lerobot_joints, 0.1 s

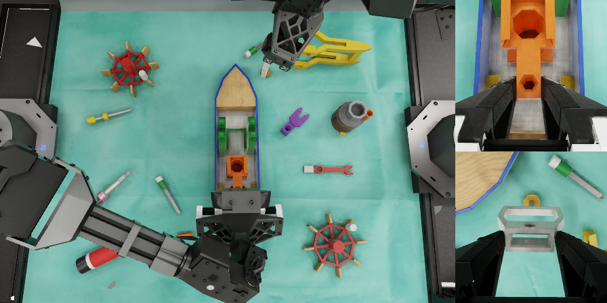R joints -26 8 14 1 55 -6, 176 -81 140, 7 23 -97, 94 -33 -1, 39. L joints -26 48 -25 39 91 -125, -94 -13 48, 71 2 -71, 2 -100 0, 18. Camera -133 2 687, 19 1 -98, 1 -100 -1
{"right_j1.pos": -25.5, "right_j2.pos": 8.0, "right_j3.pos": 13.8, "right_j4.pos": 1.3, "right_j5.pos": 54.8, "right_j6.pos": -6.4, "right_grip.pos": 61, "left_j1.pos": -26.2, "left_j2.pos": 47.7, "left_j3.pos": -25.4, "left_j4.pos": 39.1, "left_j5.pos": 91.4, "left_j6.pos": -125.3, "left_grip.pos": 28}

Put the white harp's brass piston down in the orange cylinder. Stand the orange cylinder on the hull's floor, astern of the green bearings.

{"right_j1.pos": -25.5, "right_j2.pos": 8.0, "right_j3.pos": 13.8, "right_j4.pos": 1.3, "right_j5.pos": 54.8, "right_j6.pos": -6.4, "right_grip.pos": 36, "left_j1.pos": -26.1, "left_j2.pos": 47.3, "left_j3.pos": -24.3, "left_j4.pos": 38.9, "left_j5.pos": 90.1, "left_j6.pos": -125.3, "left_grip.pos": 5}
